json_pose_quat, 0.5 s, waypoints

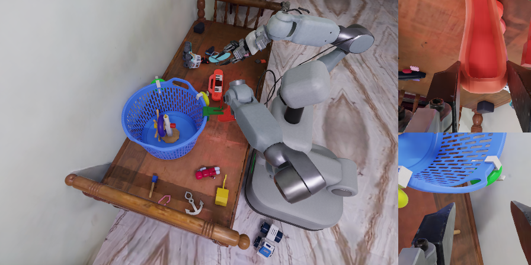R 396 -150 518, 75 16 -64, 66 -15 74, 38. L 297 -66 372, 14 -61 -78, 90 40 -15, 29. Camera 241 638 1180, 16 -49 -86, -95 -31 0
{"right": {"position": [0.396, -0.150, 0.518], "rotation": [0.216, 0.664, 0.615, 0.366], "gripper": 0.038}, "left": {"position": [0.297, -0.066, 0.372], "rotation": [0.236, 0.494, 0.803, -0.237], "gripper": 0.029}}

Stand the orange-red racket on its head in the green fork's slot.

{"right": {"rotation": [0.215, 0.664, 0.615, 0.366]}, "left": {"position": [0.291, -0.063, 0.335], "rotation": [0.205, 0.541, 0.794, -0.187], "gripper": 0.000}}
